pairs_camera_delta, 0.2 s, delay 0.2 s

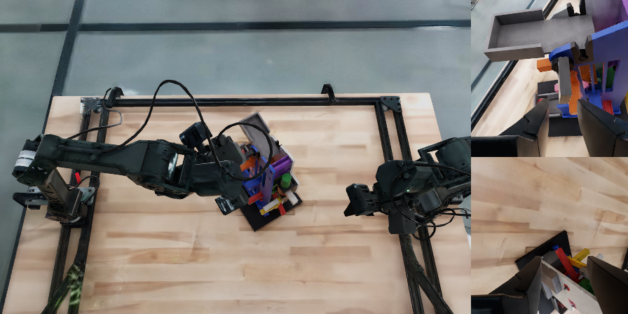R 261 120 847, -56 48 68, -79 -6 -61, 34. L -7 8 823, 50 -21 84, 50 86 -8, 21. Camera 1041, -1 -43 -90

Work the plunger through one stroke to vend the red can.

R: position x=+0 y=+0 z=+0 rotation rx=+0.0 ry=+0.0 rz=+0.0 grip=+1 | L: position x=+2 y=+0 z=+3 rotation rx=-0.3 ry=+0.5 rz=+0.1 grip=+12
